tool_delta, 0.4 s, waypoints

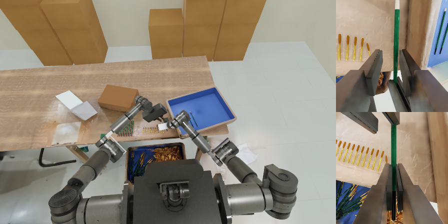R -48 1159 687, -21 86 47, 96 8 27, 3. L -76 1147 735, 40 91 11, 87 -42 25, 18. Camera 1256, -2 82 57, 100 3 0

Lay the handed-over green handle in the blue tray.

R529653474497500495497 L470476511529514496499
